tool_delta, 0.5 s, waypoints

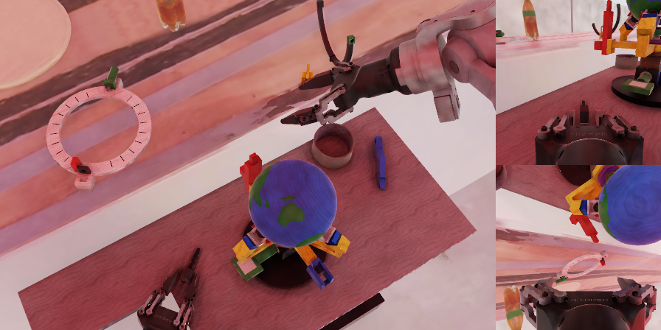R 68 693 465, -82 57 7, -33 -38 -86, 102. L -115 965 264, 34 27 90, 94 0 -35, 33. Camera 882, 0 89 46, 100 0 0

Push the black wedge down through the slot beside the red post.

R500500500500500500499 L498500506500499500467
